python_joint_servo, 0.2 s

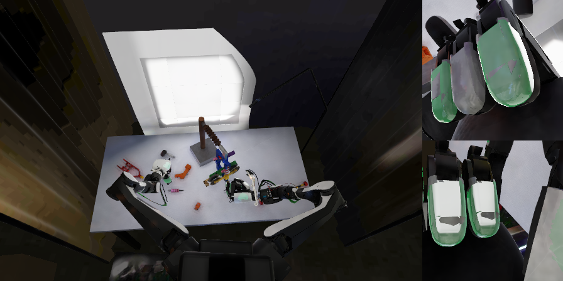R joints -53 -56 52 -66 53 -118, 346 -47 126, 53 32 -78, 52 -86 -1, 27, tips 44 103 74, 49 50 78, 24 79 11, 36 79 -5, 51 78 -21. L joints 66 -52 63 138 43 -110, 423 301 35, 11 -48 -87, 99 15 5, 39, tips 22 -108 68, 21 -41 72, 16 -78 7, 32 -76 -5, 50 -74 -17. Camera -192 45 1306, 56 2 -83, 3 -100 0
right.servo_j([-0.931, -0.981, 0.904, -1.146, 0.923, -2.061])
right.gripper.move(0.027)
right.move_thumb(0.044, 0.103, 0.074)
right.move_index(0.049, 0.050, 0.078)
right.move_middle(0.024, 0.079, 0.011)
right.move_ring(0.036, 0.079, -0.005)
right.move_little(0.051, 0.078, -0.021)
left.servo_j([1.148, -0.911, 1.095, 2.409, 0.753, -1.919])
left.gripper.move(0.039)
left.move_thumb(0.022, -0.108, 0.068)
left.move_index(0.021, -0.041, 0.072)
left.move_middle(0.016, -0.078, 0.007)
left.move_ring(0.032, -0.076, -0.005)
left.move_little(0.050, -0.074, -0.017)

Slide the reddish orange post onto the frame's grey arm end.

right.gripper.move(0.033)
right.move_thumb(0.045, 0.103, 0.074)
left.servo_j([1.075, -0.995, 1.134, 2.351, 0.715, -1.837])
left.gripper.move(0.037)
left.move_index(0.021, -0.042, 0.072)
